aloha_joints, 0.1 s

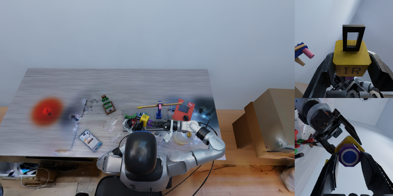R joints -56 -85 62 -21 -36 -37 -32, 211 -30 231, 10 99 -4, -20 6 98, 32. L joints -15 31 -52 -17 -98 -29 -52, 228 10 237, 39 -44 81, -79 29 54, 46. Camera -99 -28 1049, 50 3 -87, 2 -100 -2
[-0.268, 0.548, -0.915, -0.288, -1.714, -0.503, -0.900, 0.56, -0.977, -1.487, 1.082, -0.372, -0.625, -0.654, -0.558, 0.39]

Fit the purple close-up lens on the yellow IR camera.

[-0.269, 0.557, -0.913, -0.292, -1.717, -0.500, -0.897, 0.02, -0.985, -1.475, 1.081, -0.375, -0.609, -0.645, -0.541, 0.00]
